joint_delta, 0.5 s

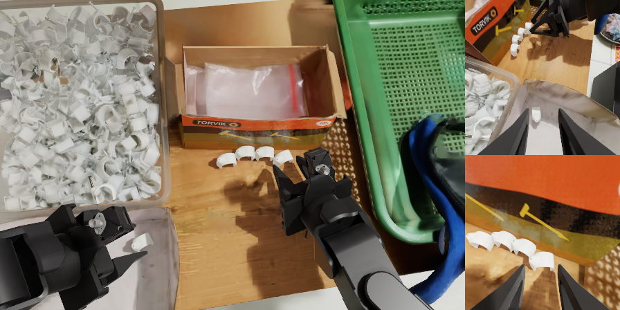R joints -29 21 50 -76 -38 -21 23, 556 -113 21, 81 25 -53, 29 -96 0, 36. L joints 28 -26 -23 85 50 -50 -63, 452 113 118, 23 -69 -68, -94 -34 3, 32. Camera 373 56 709, 29 -12 -95, -10 -99 9

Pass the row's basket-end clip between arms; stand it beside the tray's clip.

R500500500500500500500502 L521490497513527499476501
